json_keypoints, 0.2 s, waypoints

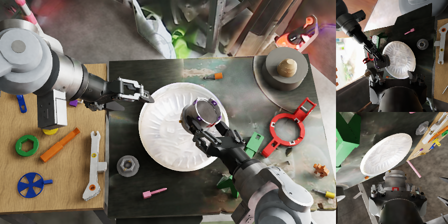R 482 17 125, 78 51 -37, -29 81 51, 66. L 462 155 212, 21 -53 -82, -2 84 -54, 76. Camera 92 60 959, 43 4 -90, 8 -100 0
{"right": {"points": [388.5, -44.1, 169.6, 494.1, -17.4, 103.5, 469.1, 52.1, 147.2]}, "left": {"points": [437.3, 218.4, 310.3, 461.4, 195.3, 185.4, 463.3, 114.6, 237.7]}}

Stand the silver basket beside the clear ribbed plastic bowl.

{"right": {"points": [394.2, -29.9, 159.0, 494.4, 11.2, 102.6, 478.0, 49.3, 118.9]}, "left": {"points": [437.9, 218.7, 310.6, 462.1, 195.3, 185.9, 464.0, 115.2, 237.9]}}
